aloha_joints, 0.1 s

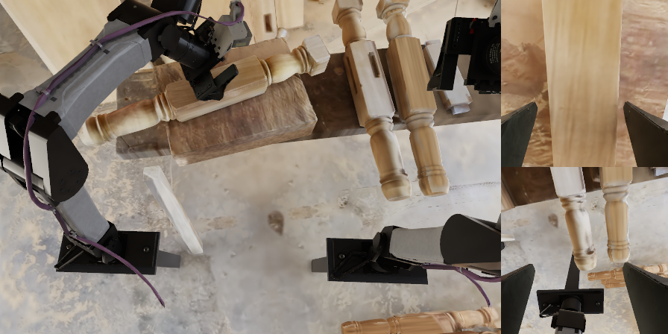R joints -12 85 111 -87 -6 -9, 272 -356 326, 49 0 -87, -2 -100 -1, 87. L joints -26 106 95 -51 22 35, 367 81 169, 22 -52 -83, -92 -40 1, 87. Camera -44 -12 815, 30 0 -95, 3 -100 1
[-0.460, 1.859, 1.653, -0.890, 0.378, 0.611, 1.00, -0.211, 1.483, 1.934, -1.526, -0.103, -0.159, 1.00]

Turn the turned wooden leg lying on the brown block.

[-0.460, 1.819, 1.573, -0.855, 0.372, 0.597, 1.00, -0.211, 1.483, 1.934, -1.526, -0.103, -0.159, 1.00]
